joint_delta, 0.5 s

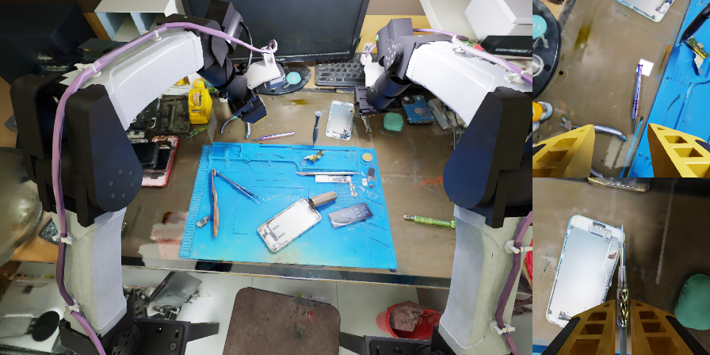R joints 6 138 119 -51 -1 -1, 547 -207 44, 35 5 -93, 13 -99 -1, 8. L joints -16 131 118 -54 21 48, 495 65 102, 25 -44 -86, -92 -39 -6, 42. Camera 59 3 546, 48 6 -87, 7 -100 -3

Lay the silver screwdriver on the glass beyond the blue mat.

R492551554497528557495 L484564560452535551500
